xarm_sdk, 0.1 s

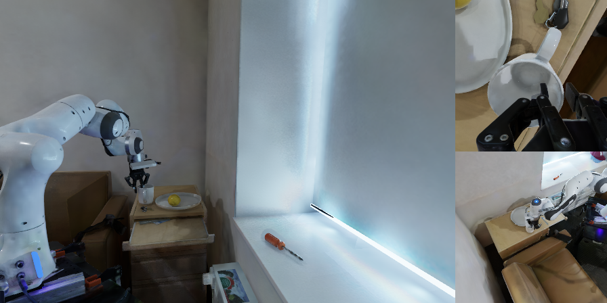R 653 429 125, 6 -2 -100, -96 27 -7, 31. Camera -208 -849 550, 79 60 -13, 61 -79 2
arm.set_servo_cartesian([652.7, 429.0, 124.8, -176.2, -0.1, -105.9])
arm.set_gripper_position(298)

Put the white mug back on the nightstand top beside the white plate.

arm.set_servo_cartesian([647.9, 427.2, 136.7, -176.7, -0.4, -106.0])
arm.set_gripper_position(485)
